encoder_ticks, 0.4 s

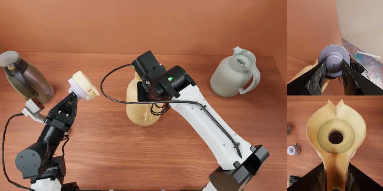R joints 38 100 108 -72 9 32, 336 -24 264, 42 12 -90, 8 -99 -10, 30. L joints 10 42 18 56 36 -79, 260 198 378, 78 -45 44, -58 -26 77, 34. Camera 0 7 840, 50 -2 -87, 0 -100 2
2481,3190,3272,1224,2149,2416,30,2160,2522,2251,2684,2454,1147,34

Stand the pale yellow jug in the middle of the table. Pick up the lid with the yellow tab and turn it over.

2555,3292,3312,1223,2298,2590,5,2170,2537,2227,2697,2482,1110,12
